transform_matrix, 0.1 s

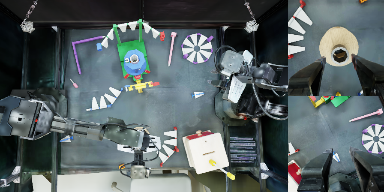R 93 -241 301, 22 47 -85, 92 -40 1, 30. L -152 9 158, -26 -1 -97, 1 100 -1, 47. Camera -20 6 857, 9 -2 -100, -1 -100 2
right matrix: 0.338 0.916 0.215 0.093 0.785 -0.400 0.473 -0.241 0.520 0.009 -0.854 0.301; gripper: 0.030
left matrix: -0.965 0.005 -0.261 -0.152 0.008 1.000 -0.009 0.009 0.261 -0.011 -0.965 0.158; gripper: 0.047

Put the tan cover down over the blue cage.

right matrix: 0.339 0.916 0.214 0.093 0.785 -0.401 0.472 -0.241 0.519 0.008 -0.855 0.301
left matrix: -0.966 0.007 -0.258 -0.154 0.005 1.000 0.006 0.013 0.258 0.004 -0.966 0.147; gripper: 0.048
